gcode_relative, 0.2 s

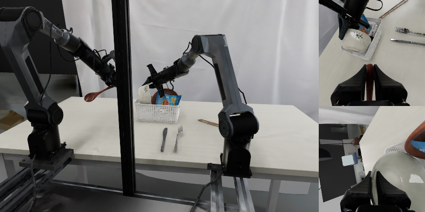R 453 65 157, 36 80 -48, -23 -42 -88, 8. L 300 143 196, 44 -54 -72, -89 -36 -27, 12. Camera -616 -167 413, 94 14 -31, 15 -99 0

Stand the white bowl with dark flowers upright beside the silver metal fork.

T1 G91 G1 X0.5 Y0.5 Z5.9 A0.3 B-0.4 C-0.1 S0.0
T2 G91 G1 X0.0 Y0.0 Z0.0 A0.0 B0.0 C0.0 S0.0
